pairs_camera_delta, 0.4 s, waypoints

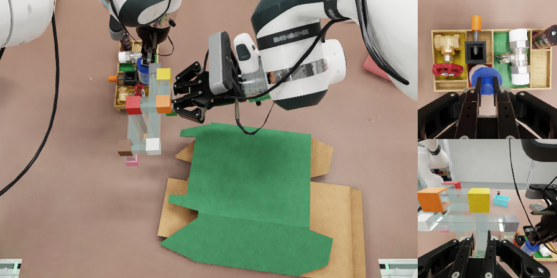R -94 -84 719, -93 16 33, -2 -92 39, 24. L -165 -207 882, -29 37 88, -1 -92 38, 17. Camera 834, 1 -40 -92

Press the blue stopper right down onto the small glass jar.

R: rotation rx=-0.1 ry=+0.0 rz=+0.0 grip=-24 | L: position x=-1 y=+14 z=-1 rotation rx=-0.8 ry=+3.5 rz=-2.2 grip=-17
